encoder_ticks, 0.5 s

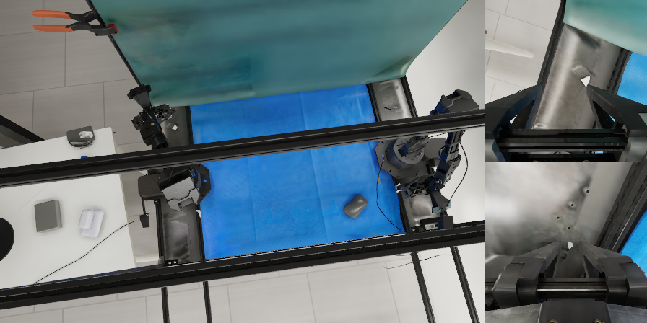R joints 105 -14 70 -12 35 9, -150 -477 14, -1 12 -99, -27 96 12, 18. L joints 109 -31 49 -1 46 1, 256 552 172, 41 13 -90, 31 -95 0, 56. Camera -309 268 1396, 26 -4 -96, -13 -99 0
3242,1892,2848,1913,2446,2153,18,3285,1692,2607,2039,2574,2059,56

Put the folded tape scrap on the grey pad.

3242,1893,2848,1913,2445,2154,18,3157,1867,2722,2040,2349,2054,56
